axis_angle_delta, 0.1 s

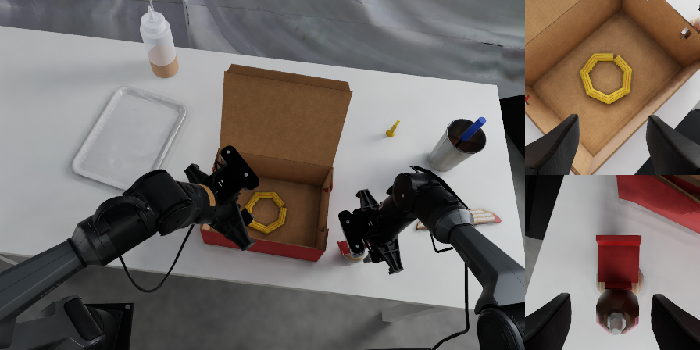R 235 -194 76, -13 11 -99, 92 40 -7, 58. L 232 60 194, 35 -35 -87, -71 -70 0, 51. Camera -2 14 851, 42 2 -91, 14 -99 5

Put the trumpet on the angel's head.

right position: 0.2 -0.1 4.1; rotation: 0.22 -0.71 -0.67 2.7; gripper: 5.8
left gripper: 5.2
